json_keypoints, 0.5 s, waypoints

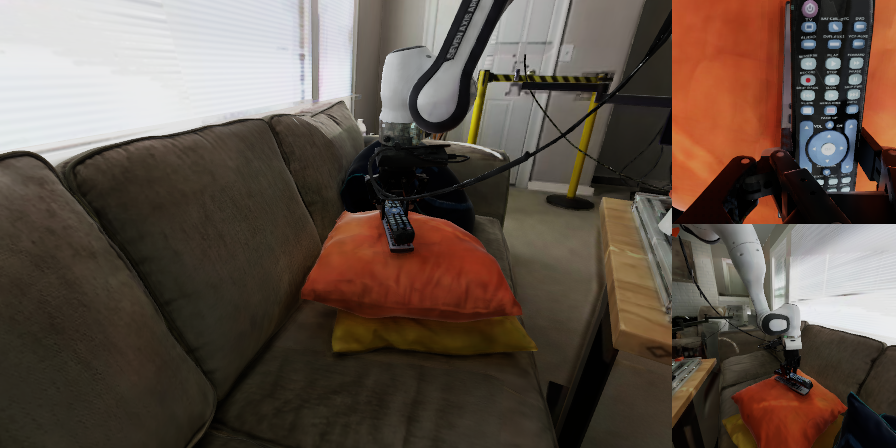R 536 64 240, 2 -7 -100, 80 60 -3, 49. Camera 224 797 549, 50 -77 -39, -84 -55 2
{"arm": {"points": [534.3, 72.6, 359.7, 508.7, 43.4, 241.0, 564.2, 85.1, 239.1]}}

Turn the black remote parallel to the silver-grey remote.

{"arm": {"points": [529.9, 69.1, 343.9, 520.3, 54.6, 224.2, 544.2, 71.0, 223.9]}}
